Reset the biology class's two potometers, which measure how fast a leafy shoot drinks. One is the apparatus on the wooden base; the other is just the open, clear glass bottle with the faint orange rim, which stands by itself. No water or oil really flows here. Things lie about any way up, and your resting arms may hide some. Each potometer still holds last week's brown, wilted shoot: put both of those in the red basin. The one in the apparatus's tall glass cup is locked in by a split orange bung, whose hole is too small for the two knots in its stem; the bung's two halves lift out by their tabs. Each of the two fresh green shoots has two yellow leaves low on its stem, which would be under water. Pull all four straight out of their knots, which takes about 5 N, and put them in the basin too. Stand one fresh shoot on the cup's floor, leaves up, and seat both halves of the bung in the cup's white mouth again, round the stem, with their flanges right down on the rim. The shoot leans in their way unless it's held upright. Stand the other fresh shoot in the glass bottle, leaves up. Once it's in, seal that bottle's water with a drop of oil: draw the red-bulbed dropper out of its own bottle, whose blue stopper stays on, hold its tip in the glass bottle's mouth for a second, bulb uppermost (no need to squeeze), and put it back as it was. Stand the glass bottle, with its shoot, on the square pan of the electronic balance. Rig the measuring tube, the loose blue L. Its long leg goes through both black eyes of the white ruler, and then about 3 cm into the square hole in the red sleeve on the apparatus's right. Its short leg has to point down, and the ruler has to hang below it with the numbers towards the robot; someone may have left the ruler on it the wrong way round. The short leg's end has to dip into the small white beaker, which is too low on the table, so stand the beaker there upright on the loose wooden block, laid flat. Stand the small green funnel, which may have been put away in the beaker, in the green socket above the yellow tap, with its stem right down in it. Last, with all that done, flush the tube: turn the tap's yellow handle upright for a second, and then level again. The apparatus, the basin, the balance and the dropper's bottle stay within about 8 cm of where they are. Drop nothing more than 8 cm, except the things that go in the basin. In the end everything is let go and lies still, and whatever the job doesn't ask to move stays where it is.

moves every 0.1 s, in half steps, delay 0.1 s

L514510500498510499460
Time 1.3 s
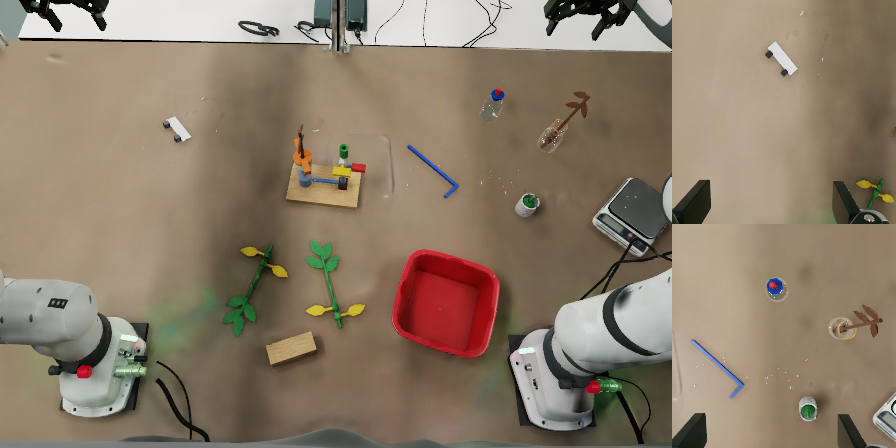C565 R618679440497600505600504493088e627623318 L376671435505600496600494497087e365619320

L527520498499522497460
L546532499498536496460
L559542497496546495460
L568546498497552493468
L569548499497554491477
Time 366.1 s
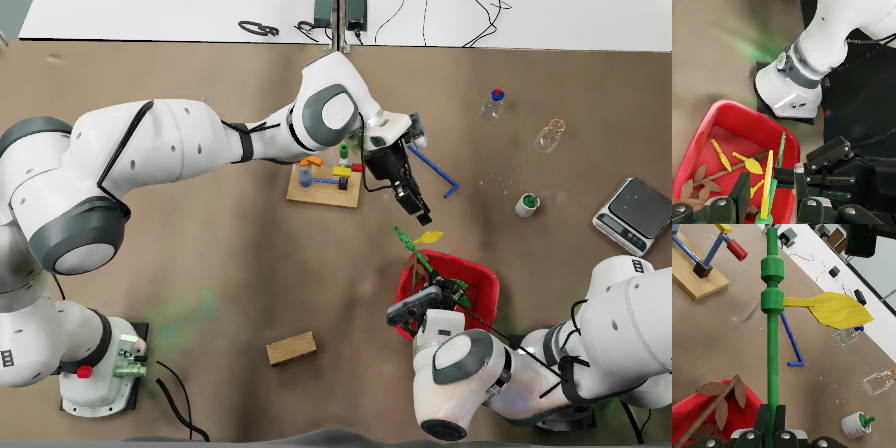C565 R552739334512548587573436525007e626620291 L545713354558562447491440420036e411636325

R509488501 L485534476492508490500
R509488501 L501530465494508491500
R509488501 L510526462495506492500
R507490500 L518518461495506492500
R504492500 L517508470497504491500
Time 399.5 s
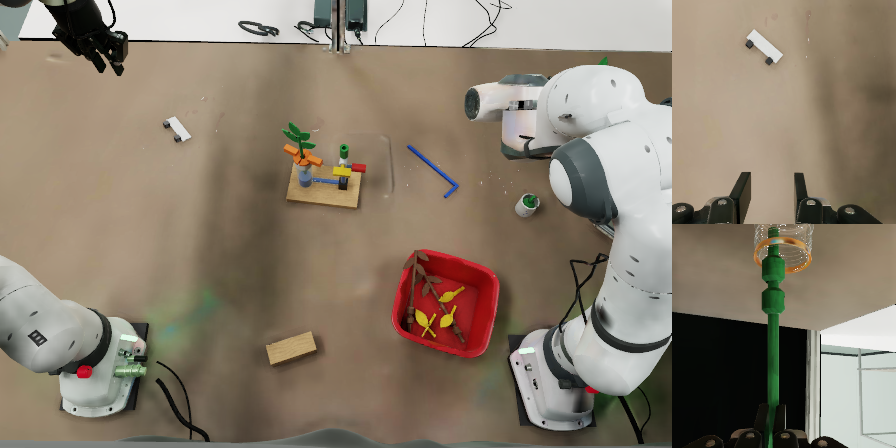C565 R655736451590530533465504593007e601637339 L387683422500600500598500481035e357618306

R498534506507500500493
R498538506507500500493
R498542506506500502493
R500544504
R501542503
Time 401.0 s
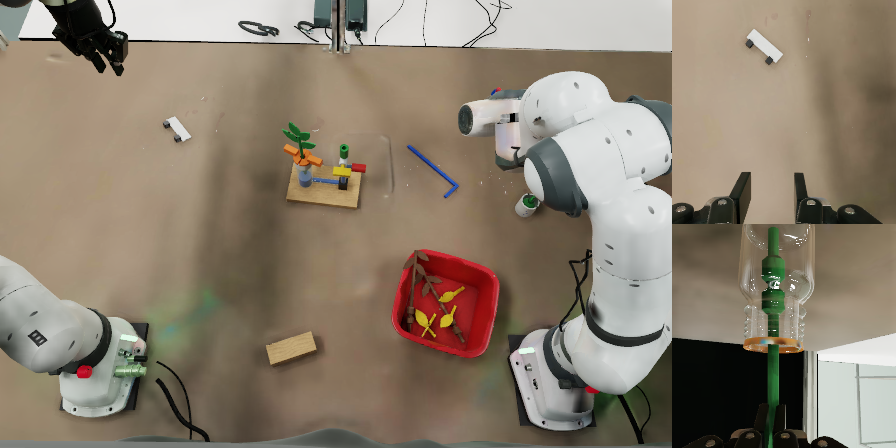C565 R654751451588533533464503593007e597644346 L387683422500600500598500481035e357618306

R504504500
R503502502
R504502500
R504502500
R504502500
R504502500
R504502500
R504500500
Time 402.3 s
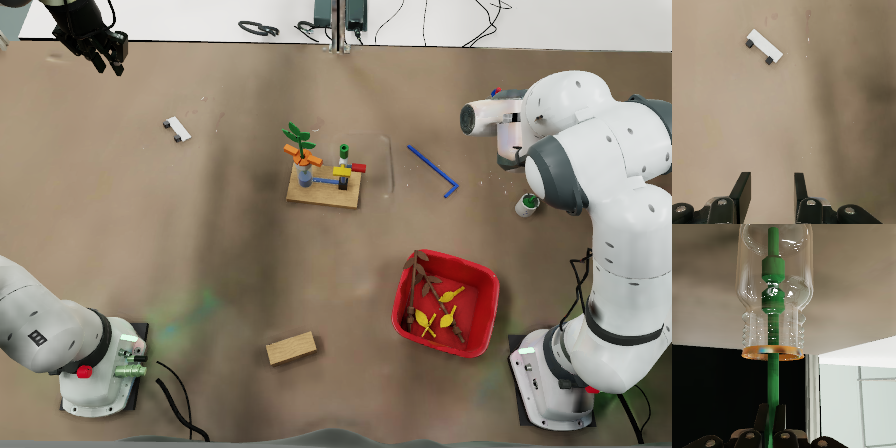C565 R655753451588534533465501594007e597644346 L387683422500600500598500481035e357618306

hold
hold
hold
hold
hold
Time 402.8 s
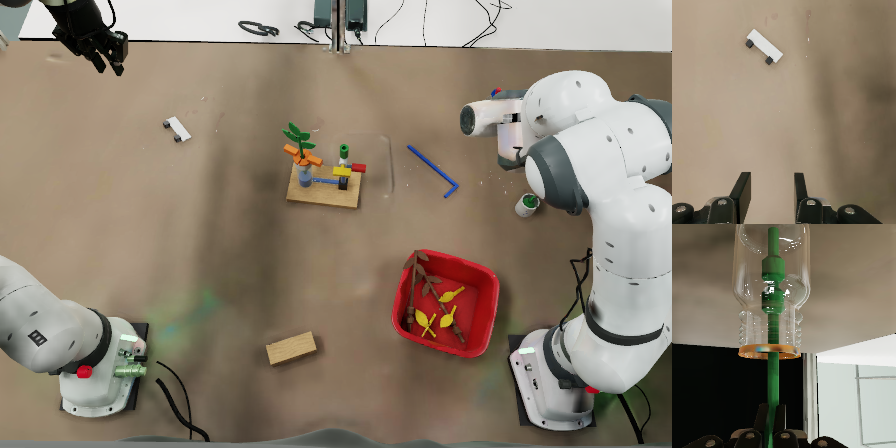C565 R655753452588533534464501593007e597644347 L387683422500600500598500481035e357618306

R499498497499500502523
R499500497499502502523
R500500496499502502521
R500502496498500499512
R500502496
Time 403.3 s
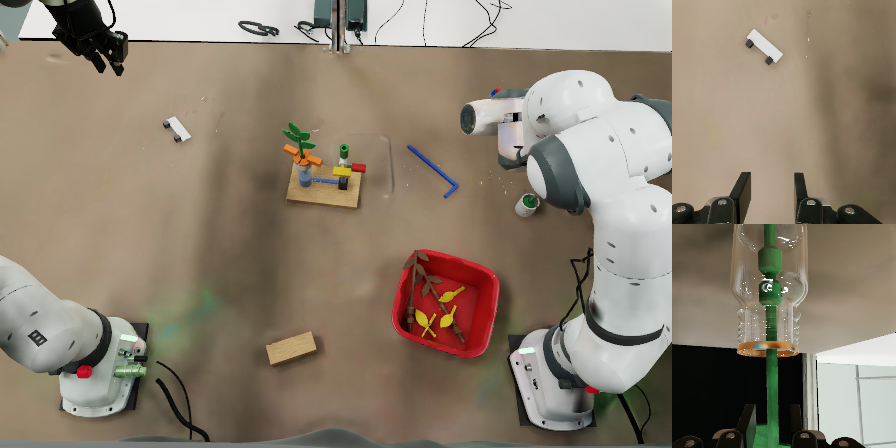C565 R655752452588534534464500593028e598644346 L387683422500600500598500481035e357618306

R500502496
R500502496
R500502496
R500502496
R500502496
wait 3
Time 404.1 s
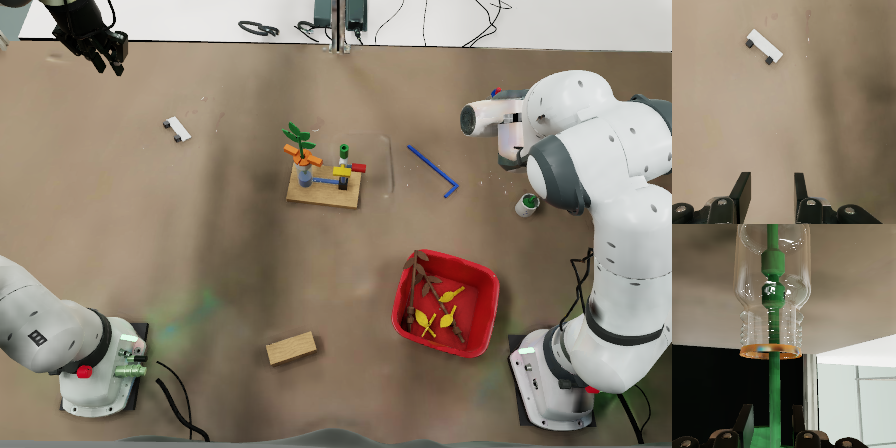C565 R655753452588534534464501593030e598644346 L387683422500600500598500481035e357618306

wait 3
R475488491
R450478482
R425470476498502506500
R411464472497504512500
R435470475497506512500
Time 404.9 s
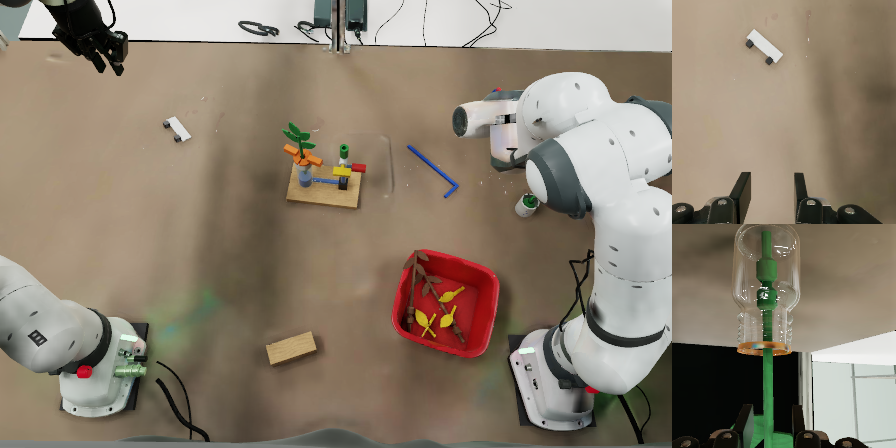C565 R648751451587534535462501593030e597643344 L387683422500600500598500481035e357618306

R453476489493506522500
R466486502489508531500
R468492517487508542500
R464496534486506551500
R465496544487506553500
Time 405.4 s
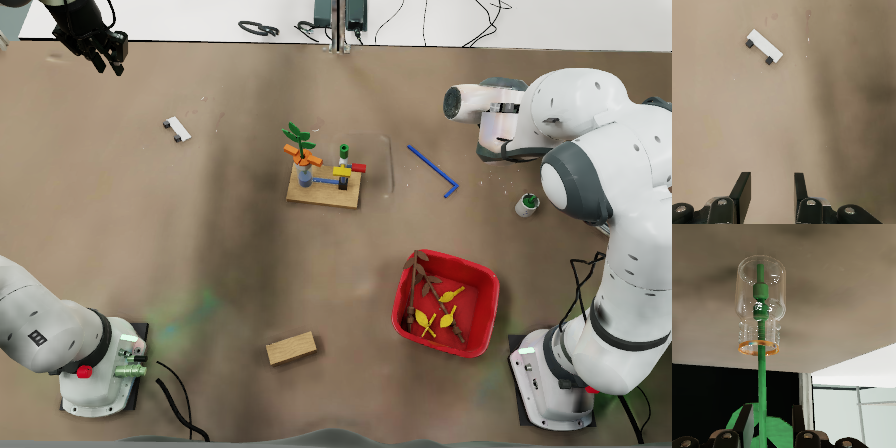C565 R638747450583545532464500593030e599638340 L387683422500600500598500481035e357618306

R463496547487506553500
R460496548488506552500
R456498550488504552500
R455500552488504552500
R454502553486506551500
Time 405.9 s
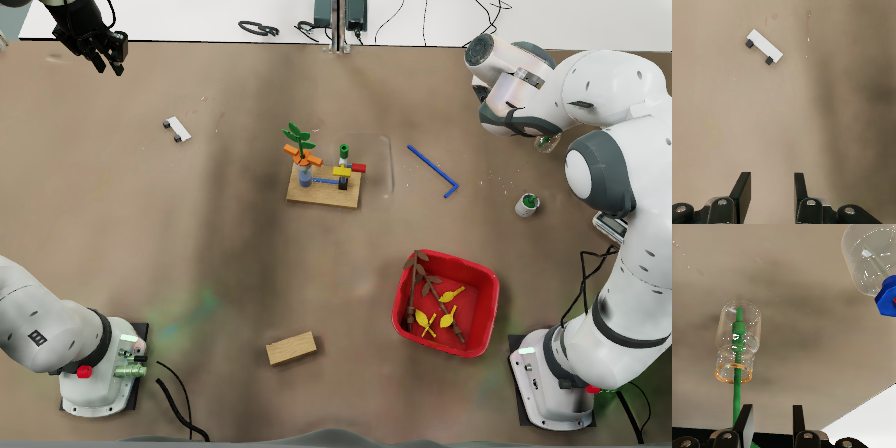C565 R632746456566571524469497595030e607636340 L387683422500600500598500481035e357618306

R457502553488506549500
R457502556489506547500
R460506555488504545500
R461510553487504542500
R463512550486506536500
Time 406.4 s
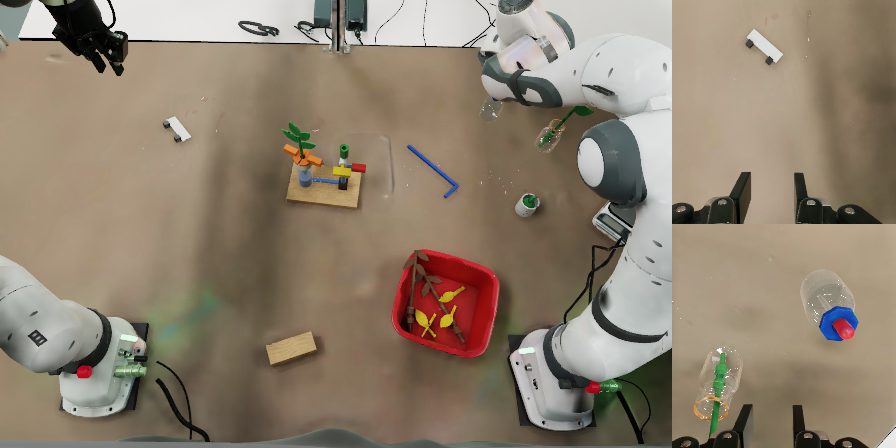C565 R624744464539591515474495596030e613637344 L387683422500600500598500481035e357618306

R464512548487506535500
R465512547487506535500
R465512547487504535500
R475514539489504524500
R476514537490502522500
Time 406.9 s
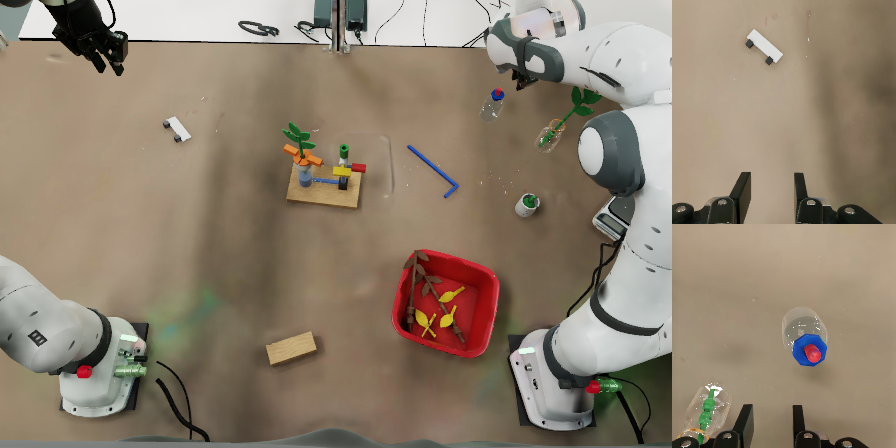C565 R619743468521597508478497597030e616640349 L387683422500600500598500481035e357618306

R476514534491502521500
R474514533490502522500
R480512528494502517500
R482512529494502517500
R480512528493502519500
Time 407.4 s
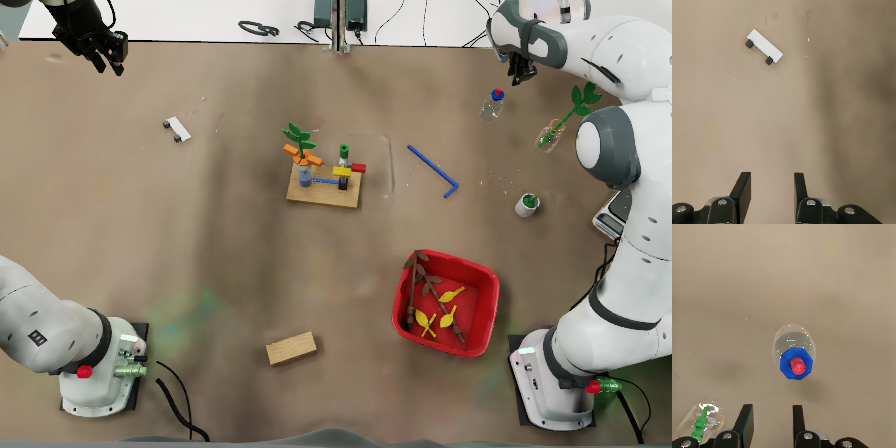C565 R616743472510599504479499598030e618644354 L387683422500600500598500481035e357618306

R477512528491504521500
R480512528493502519500
R484512525496502514500
R486514522498500511500
R486514517497500508500
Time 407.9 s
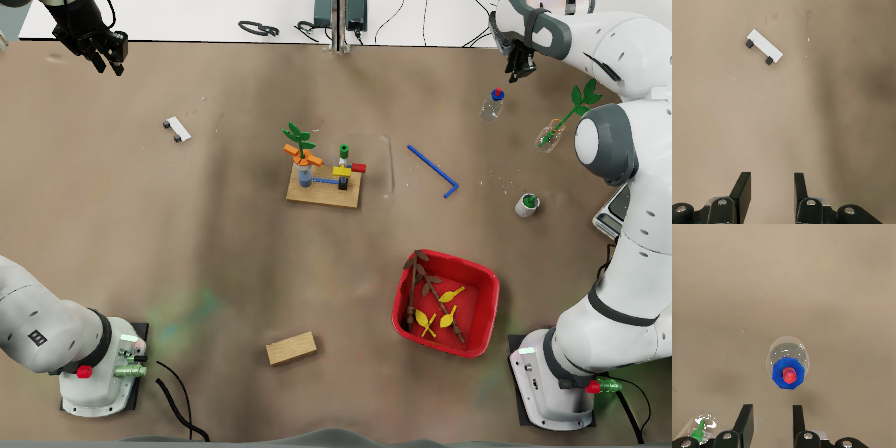C565 R615743474503600501481500598030e619647357 L387683422500600500598500481035e357618306

R487512513497500508500
R490512512497500508500
R490512512497500508500
R491512511498500506500
R491512511498500506500
R491512511498500506500
R492512512498500506500
R492512512498500506500
R492512512498500506500
R492512512498500506500
R492512512498500506500
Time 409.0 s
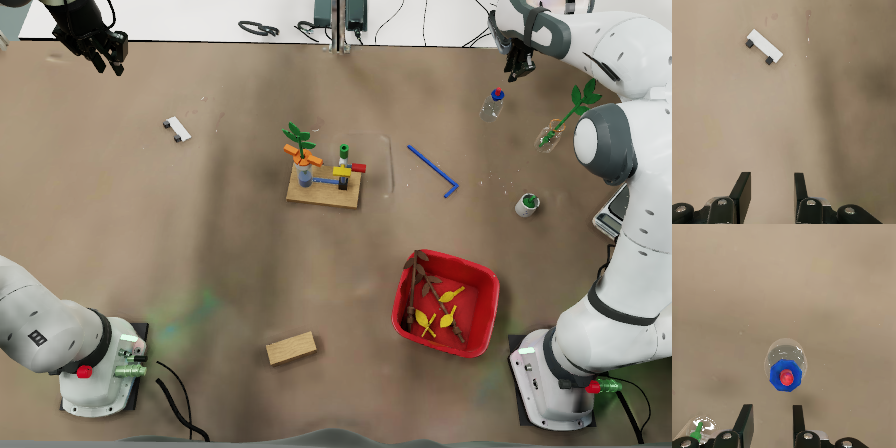C565 R614743475503600500481500598030e619647357 L387683422500600500598500481035e357618306

R494512510
R495510508
R497506505
R496500502
R496498502
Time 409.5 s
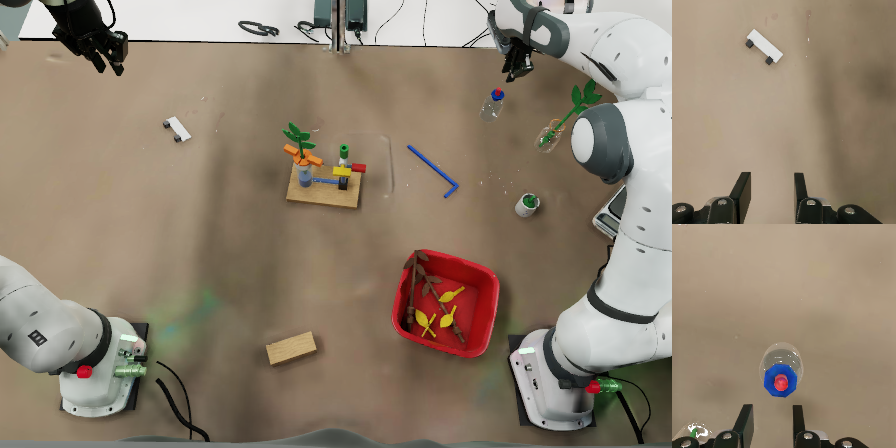C565 R614745476501600500481500598030e619649359 L387683422500600500598500481035e357618306

R497498501
hold
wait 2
R499526502
R502548504
R504550505
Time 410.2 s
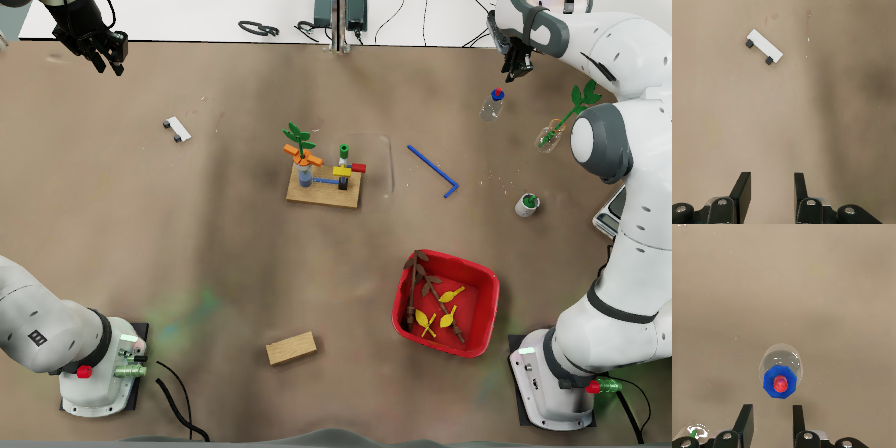C565 R613745476500600500481500598030e619650359 L387683422500600500598500481035e357618306

R503554509
R501550510
R501542510
R499536509
R500528507
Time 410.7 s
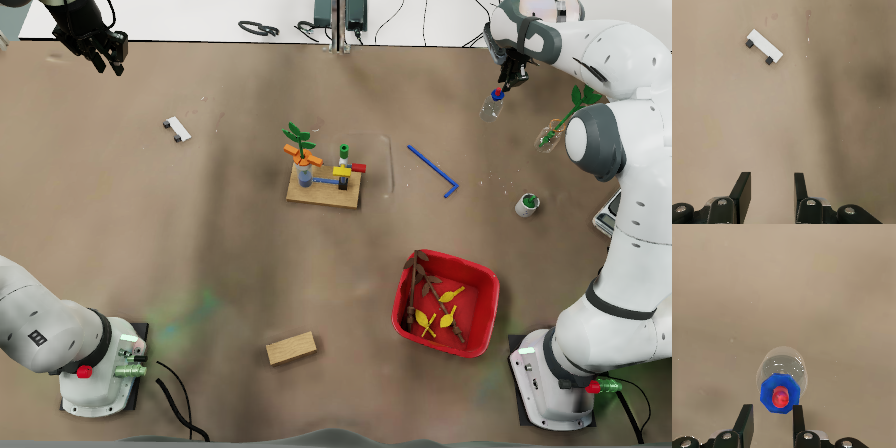C565 R614755476500600498481502598030e619653362 L387683422500600500598500481035e357618306

R500524504
R500520504
R498520503
R499522502
R499520502
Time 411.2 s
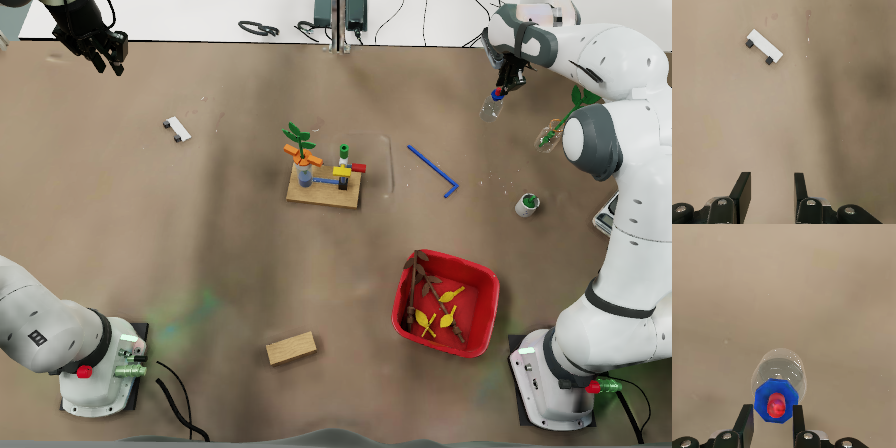C565 R614759477500600498481502598030e619655364 L387683422500600500598500481035e357618306

R499516502
R500510500
R500506500
hold
hold
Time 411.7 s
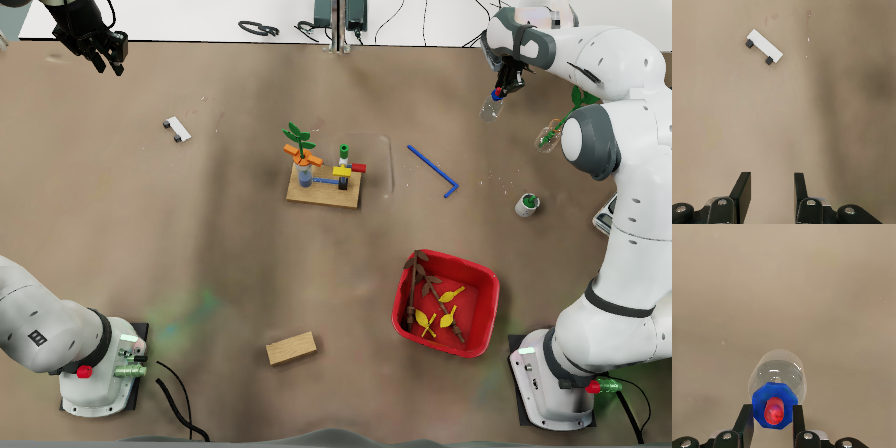C565 R614761477500600498481502598030e619656364 L387683422500600500598500481035e357618306

hold
hold
R499500494
R499496494
R499494494
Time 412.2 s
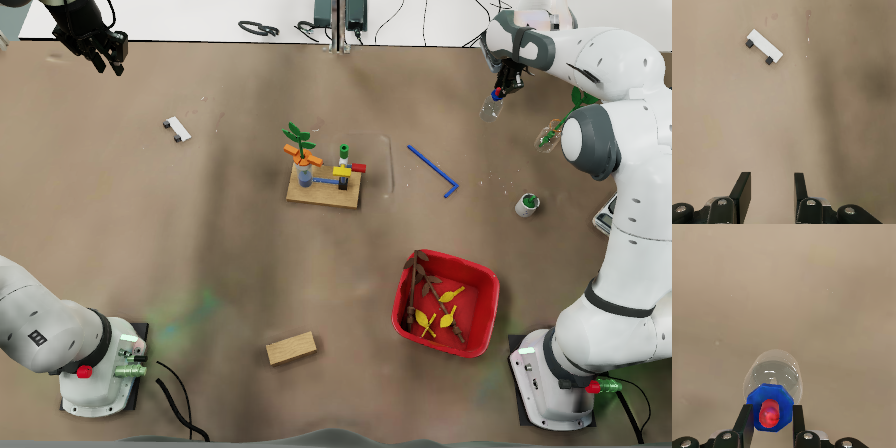C565 R614763477500600500481500598030e619656364 L387683422500600500598500481035e357618306

R499492494
R499492494
R500494496
R500494496
R500494496
R500496496
R499496497
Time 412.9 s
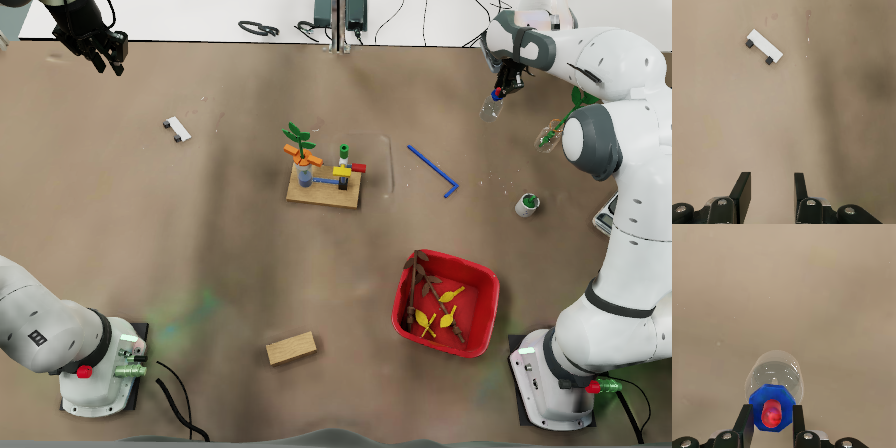C565 R614762477500600500481500598030e619655364 L387683422500600500598500481035e357618306

hold
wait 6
R501500498500500500470
R501500498500500500470
R501500498500500500474
R500500500500500500484
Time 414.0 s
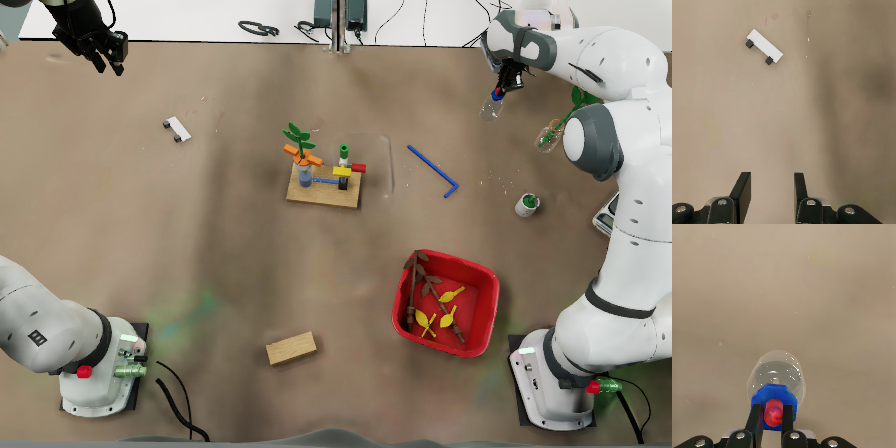C565 R614762477500600500481500598017e619655363 L387683422500600500598500481035e357618306

R500500500500500500490
R500502500500500500490
R500502500500500500490
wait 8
R499484502
R499468502
R499444502
R500424500
R502408497
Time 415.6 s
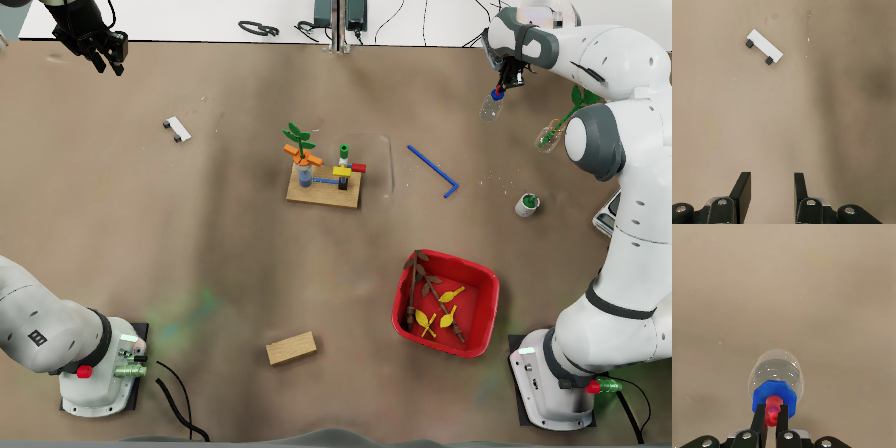C565 R614759477500600501481499598010e620654363 L387683422500600500598500481035e357618306

R502400497
R502404497
R504412498
R504426500
R506436502
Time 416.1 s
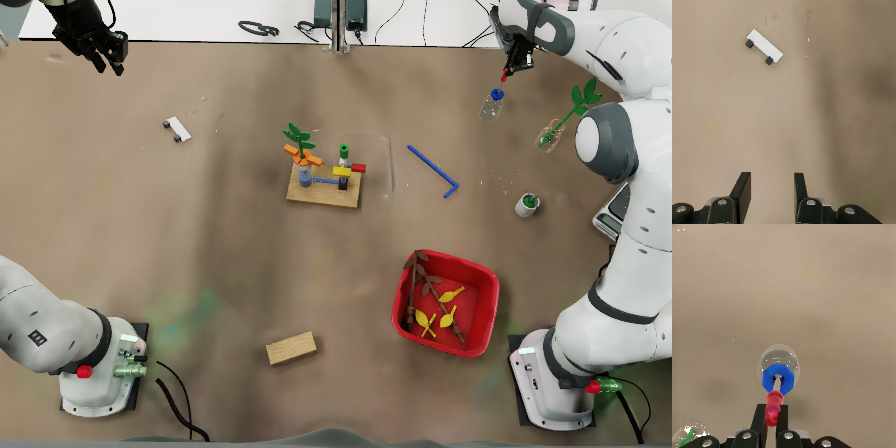C565 R613741477498600502481498598010e620648358 L387683422500600500598500481035e357618306

R508442503
R508444503
R520450494496502495490
R531456484497502493490
R553464465498502492490
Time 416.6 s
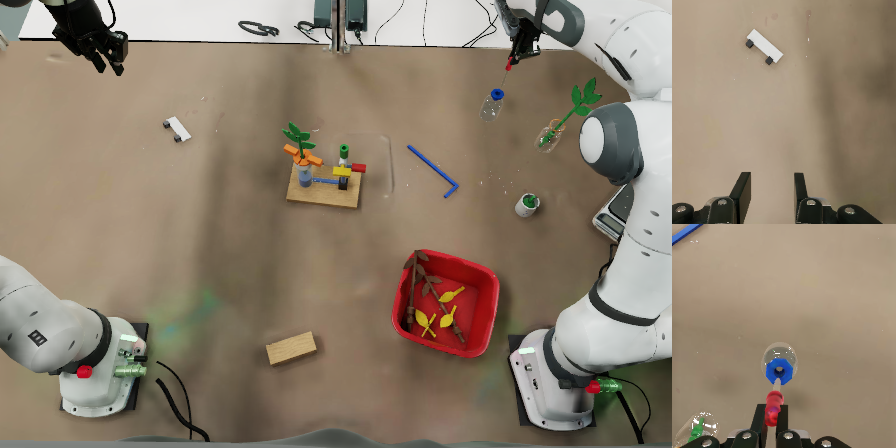C565 R613732476498600501480498598010e621646356 L387683422500600500598500481035e357618306

R571472448499500487490
R565482447499500487490
R569482440500500488490
R573482438501500487490
R582482431501500487490
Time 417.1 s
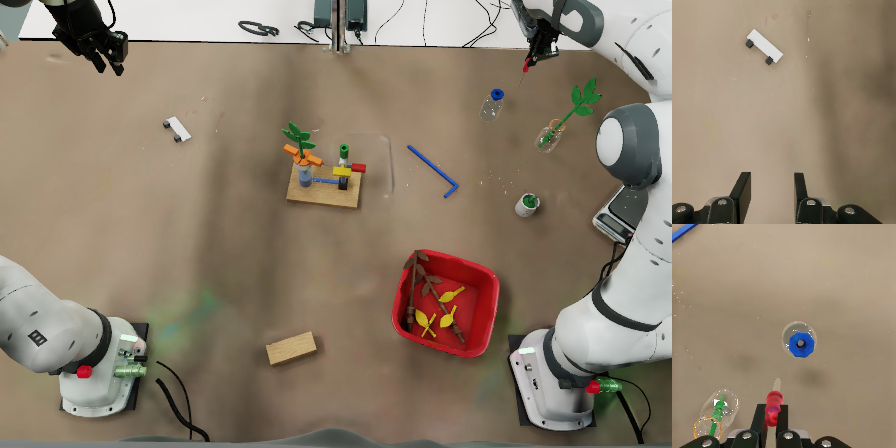C565 R622727469501600501481499598010e623640350 L387683422500600500598500481035e357618306

R566484445503500488490
R567484443503498488490
R569482440503498488490
R577482435504498486490
R564484448505500489490
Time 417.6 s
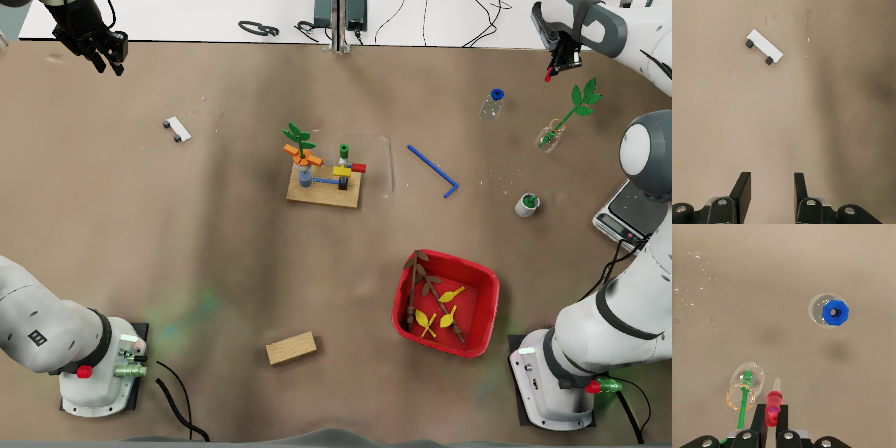C565 R634724459506600502481499598010e626633340 L387683422500600500598500481035e357618306

R561492449504500491490
R555500455504500491490
R553504458502500489490
R549506465502500489490
R534510477503500492490
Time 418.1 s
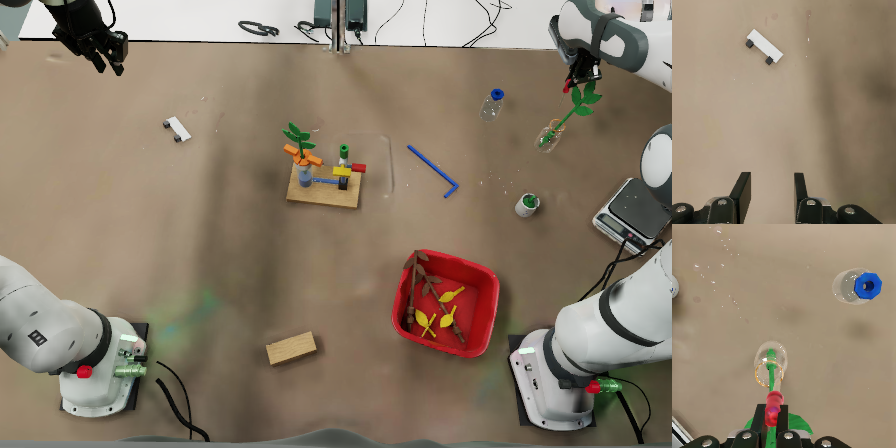C565 R642724451509600503481498598010e628628332 L387683422500600500598500481035e357618306

R524514489503498492490
R517514496503498492490
R516514501502500494490
R514512504502500494490
R513512506502500494490
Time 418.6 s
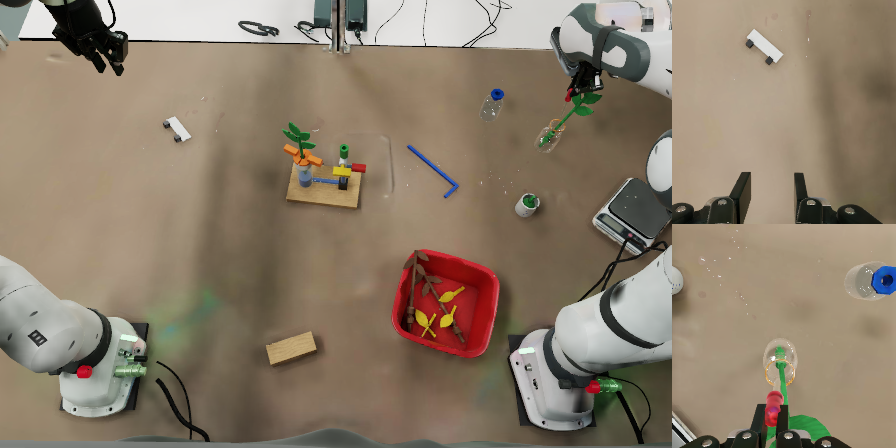C565 R644728447510599504481498598010e628627330 L387683422500600500598500481035e357618306

R513512506502500494490
R513508509502500494490
R513504509502500494490
R514498511502500494490
R514496511502500494490
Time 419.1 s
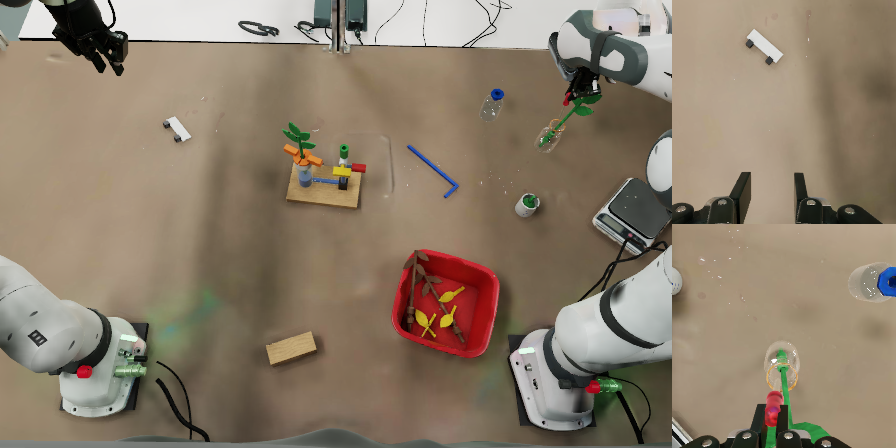C565 R644731447510599504480498598010e628627330 L387683422500600500598500481035e357618306

R514494511502500494490
R514496511502500494490
R514496511502500494490
R514496511502500494490
R514494511502500494490
R514494511502500494490
R512496510502502494490
R512496510
R511496509
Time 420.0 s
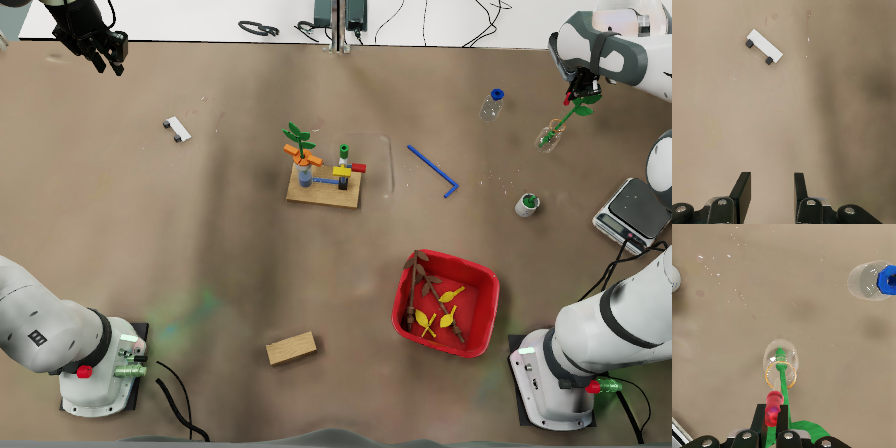C565 R644731447511599505480498598010e628627330 L387683422500600500598500481035e357618306

R511496509
R511496509
R511496509
R509496508
R507496507
R505498508
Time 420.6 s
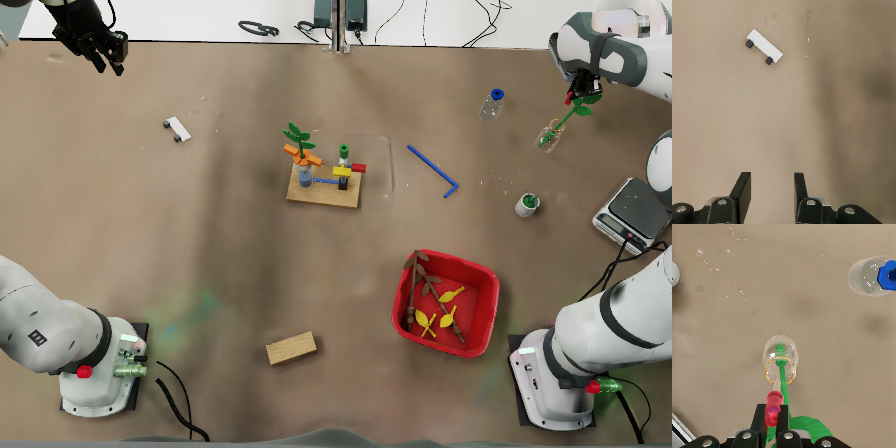C565 R645730447512599505480498598010e628627330 L387683422500600500598500481035e357618306

R503498507
R500500504
R500500504
R500500504
R500500504
R500500504
R498502503
R498502503
R498502503
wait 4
R504512498500500500490
R507522493503500502490
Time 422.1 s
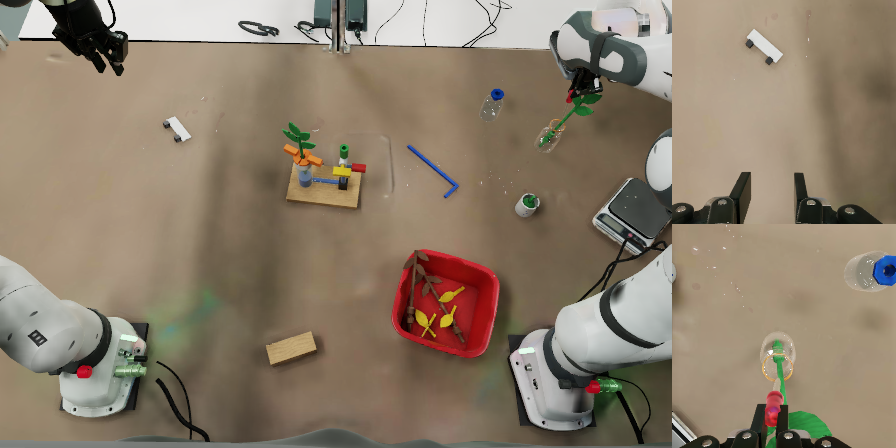C565 R646730448513599505481497598010e628627330 L387683422500600500598500481035e357618306

R510530492
R508534491
R505528489
R501526491
R499522490
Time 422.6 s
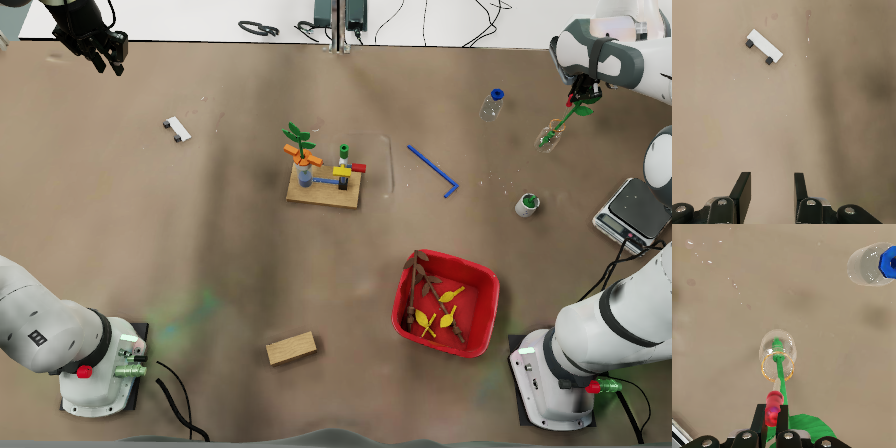C565 R647734448513599506481497598010e628628331 L387683422500600500598500481035e357618306

R500522493
R500522493
R500524493
R500524493
R501520491
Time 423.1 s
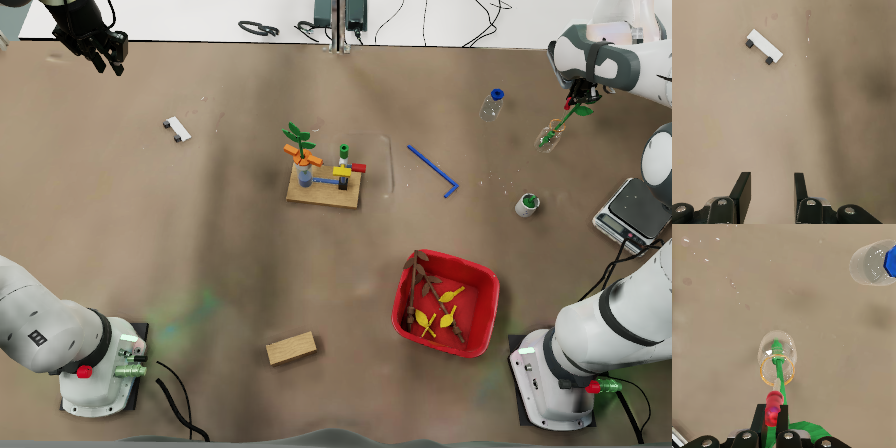C565 R648737449514599506481497598010e628628333 L387683422500600500598500481035e357618306

R501514491
R500508493
R498504492
R498504492
R498504492
R498504492
R498504492
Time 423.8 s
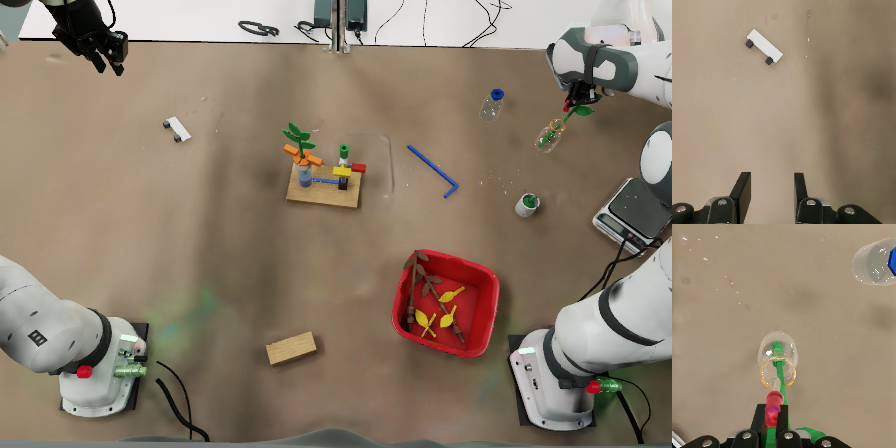C565 R648739448514599506481497598010e628629333 L387683422500600500598500481035e357618306

R498504492
R498500492
R497496493
R497494493
R496494495
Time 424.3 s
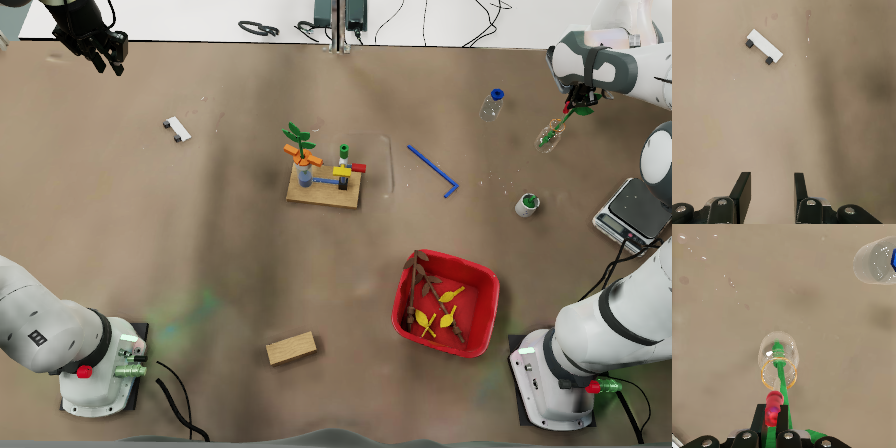C565 R648740448513599506481496598010e628629333 L387683422500600500598500481035e357618306

R494494494
R494494494
R495494492
R495494492
R495494492
R494494494
R494494494
R494494494
R494496494
R494496494
R496496495
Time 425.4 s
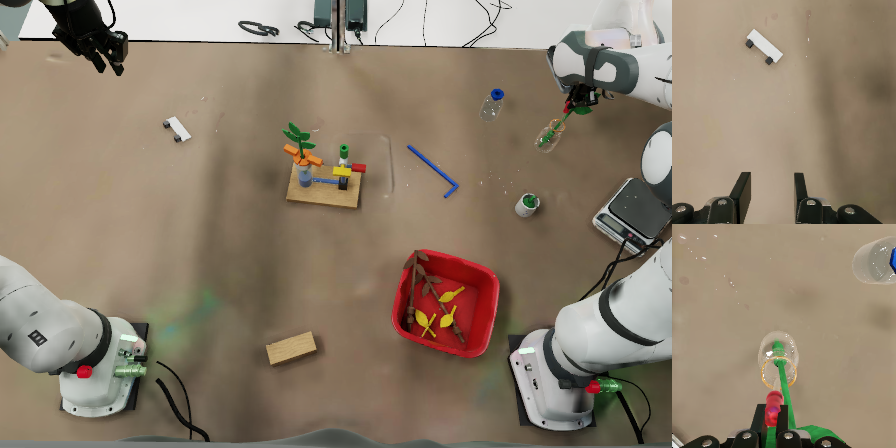C565 R648740448513599507481496598010e629628333 L387683422500600500598500481035e357618306

R497498498
hold
hold
hold
hold
hold
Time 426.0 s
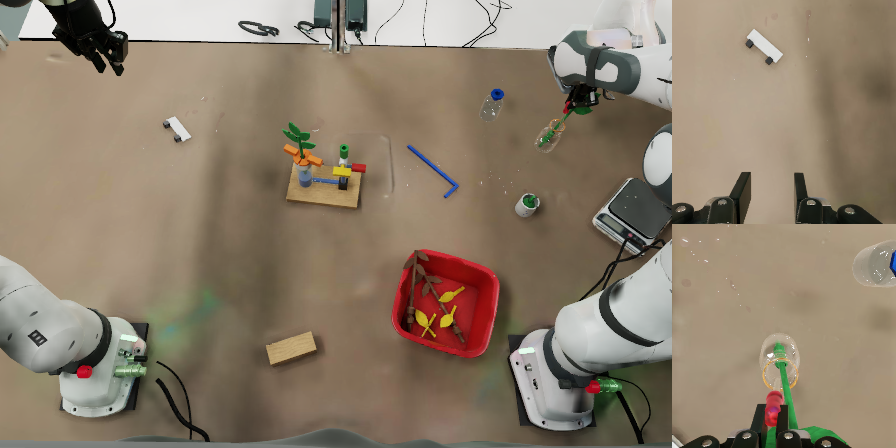C565 R648739447512599507481495598010e629628332 L387683422500600500598500481035e357618306

R497480498
R495460497
R490446501
R484442502499500502490
R470452517495500504490
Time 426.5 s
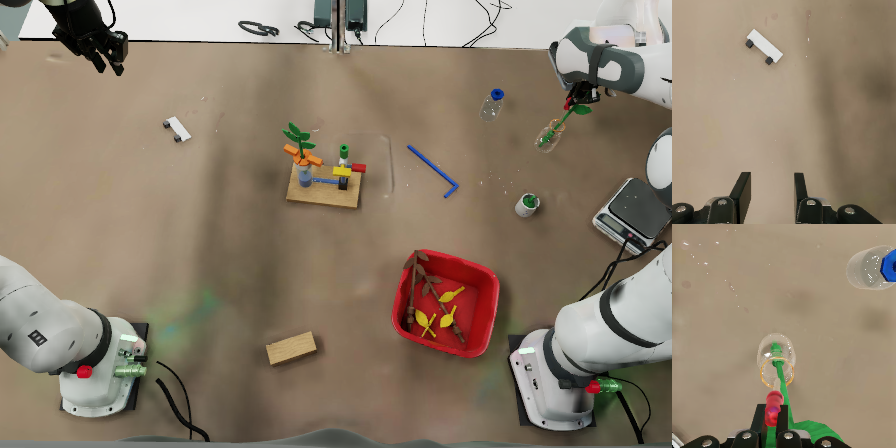C565 R647736448512599508481494598010e629627331 L387683422500600500598500481035e357618306

R459464531492500505490
R446474551492500505490
R439482565491500503490
R438488570491500503490
R437492576488502504490
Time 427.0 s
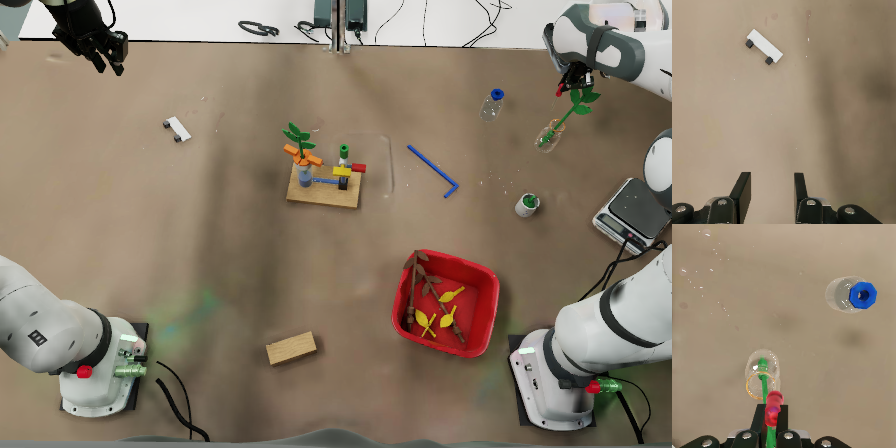C565 R639728451508599509480493598010e628627331 L387683422500600500598500481035e357618306

R436492580488502504490
R434490584488504504490
R430490586491504503490
R432490584491504503490
R436492578491506503490
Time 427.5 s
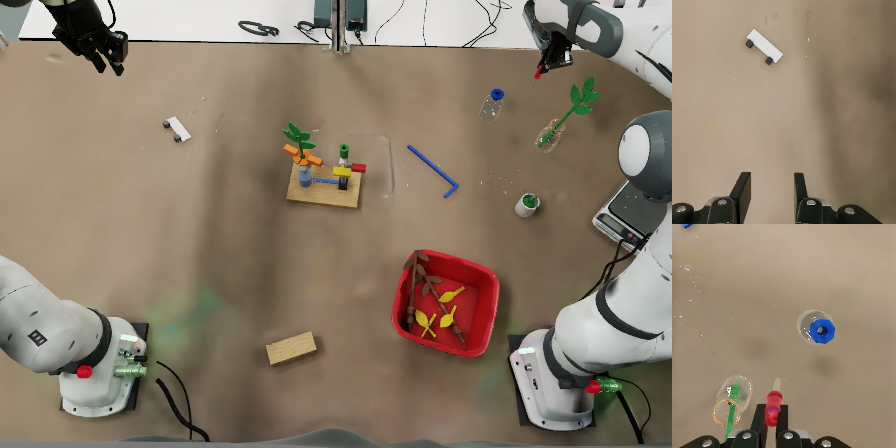C565 R625724464502600505478496597010e625634342 L387683422500600500598500481035e357618306

R452496564490506501490
R460508555491508499490
R467516548492508497490
R469520542494508498490
R473520535494506498490
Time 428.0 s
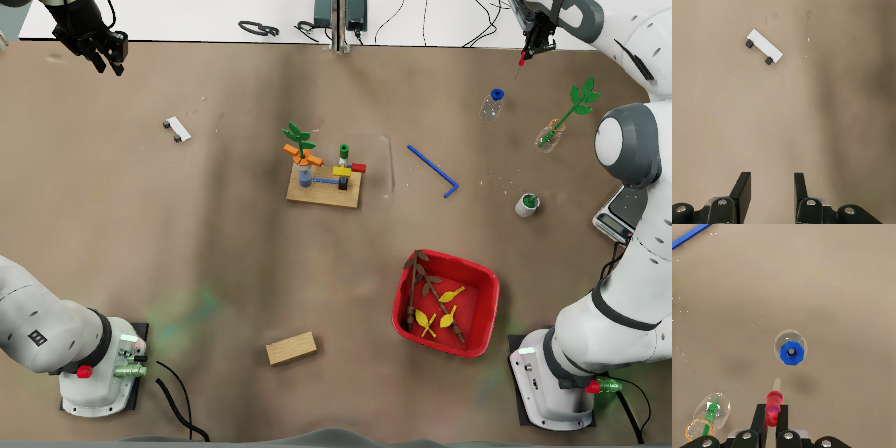C565 R618723472499600502478497597010e623641351 L387683422500600500598500481035e357618306

R479522525494506498490
R486524517495506497490
R491526511495506497490
R493526507495506497490
R493526507495506497490
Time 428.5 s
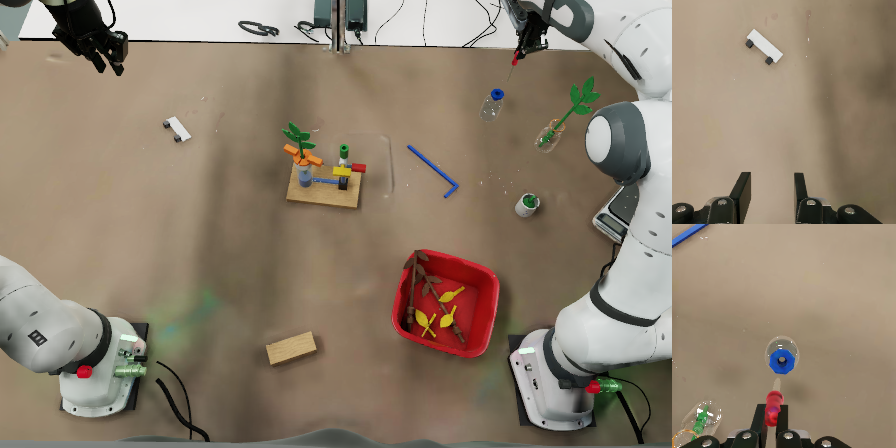C565 R615726476498600501478498597010e622645355 L387683422500600500598500481035e357618306

R495522508498506496490
R494518510498506496490
R494514510498506496490
R494510510498506496490
R494510510499506497490
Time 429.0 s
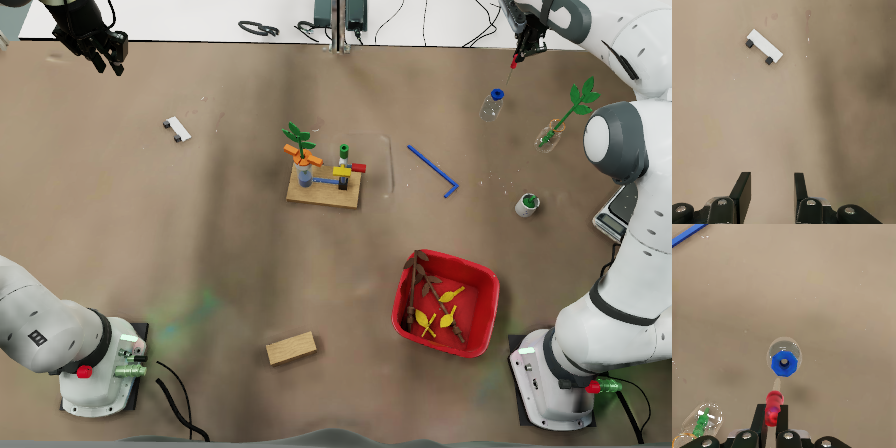C565 R615729476498600500478500598010e622646356 L387683422500600500598500481035e357618306

R494510510499508497490
R494510510499508497490
R494510510499506497490
R495510511499506497490
R495510511499506497490
R495510511499506497490
R495510511499506497490
R495510511499506497490
R495508511499506497490
R495506508
R497502505
hold
